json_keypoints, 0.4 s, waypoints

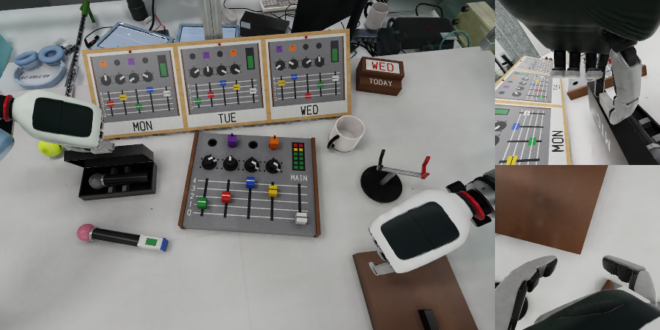R 208 -320 149, 0 0 -100, -26 97 0, 52, tips 30 98 209, 31 163 208, 11 102 144, -14 105 142, -31 108 141. L 582 353 153, 22 0 -97, -1 -100 0, 49, tips -32 89 215, -34 152 215, -14 98 148, 10 103 143, 26 109 141. Camera 157 -4 779, 46 -5 -89, -12 -99 0
{"right": {"points": [207.8, -319.5, 269.4, 217.1, -354.2, 149.5, 198.7, -285.0, 149.4], "thumb": [29.9, 97.5, 208.6], "index": [30.7, 162.6, 208.2], "middle": [10.9, 102.2, 144.1], "ring": [-14.0, 104.6, 142.2], "little": [-31.4, 107.9, 141.3]}, "left": {"points": [555.0, 353.1, 270.4, 581.5, 318.4, 153.3, 582.0, 387.5, 153.4], "thumb": [-32.1, 88.6, 215.1], "index": [-33.7, 151.8, 214.8], "middle": [-14.5, 97.8, 147.9], "ring": [9.7, 103.4, 143.3], "little": [26.4, 108.7, 140.8]}}

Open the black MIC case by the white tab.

{"right": {"points": [207.9, -319.5, 269.4, 217.3, -355.1, 149.5, 198.5, -284.4, 149.3], "thumb": [29.7, 98.0, 208.4]}, "left": {"points": [597.5, 352.4, 275.5, 604.6, 322.8, 155.6, 605.2, 383.0, 155.8], "thumb": [-32.2, 88.4, 215.2], "index": [-33.8, 152.2, 214.8], "little": [26.4, 108.7, 140.6]}}
